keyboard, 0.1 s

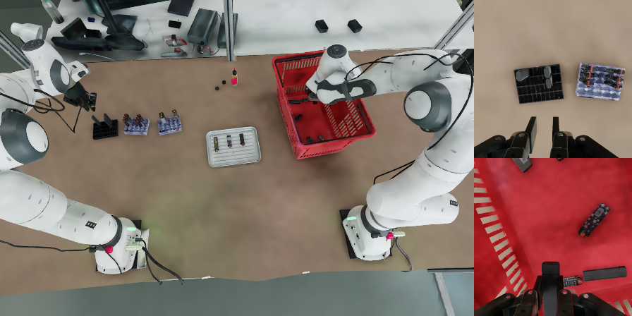R 376 1056 790, 5 99 14, -100 4 9, 20. L -661 953 667, 0 100 0, 100 0 7, 22. Camera 1166, -1 91 41, 100 1 0

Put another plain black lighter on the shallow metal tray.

R> w1 x20 L> x1
